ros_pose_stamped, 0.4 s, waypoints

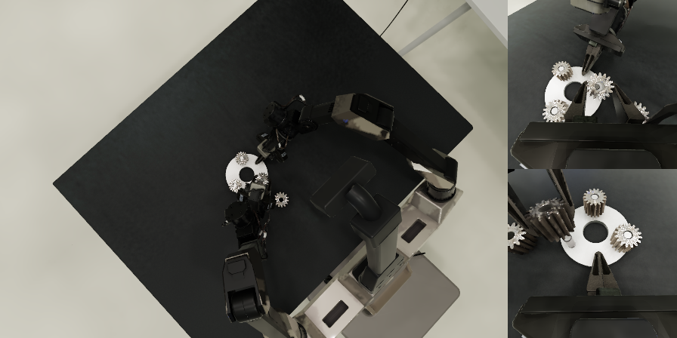R 416 35 18, 0 83 -56, 100 1 0, 0. L 361 72 70, 45 -76 -47, -86 -51 0, 43. Camera 284 153 1145, 11 -8 -99, -69 -72 -2
right_pose: {position: {x: 0.4158, y: 0.0348, z: 0.0178}, orientation: {x: -0.622, y: -0.629, z: -0.330, w: 0.330}}
right_gripper: {position: 0.0000}
left_pose: {position: {x: 0.3606, y: 0.0721, z: 0.0700}, orientation: {x: 0.745, y: -0.424, z: 0.446, w: 0.257}}
left_gripper: {position: 0.0432}

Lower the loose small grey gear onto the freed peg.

right_pose: {position: {x: 0.4154, y: 0.0343, z: 0.0140}, orientation: {x: -0.630, y: -0.628, z: -0.320, w: 0.326}}
left_pose: {position: {x: 0.3595, y: 0.0742, z: 0.0518}, orientation: {x: 0.746, y: -0.425, z: 0.445, w: 0.257}}
left_gripper: {position: 0.0000}
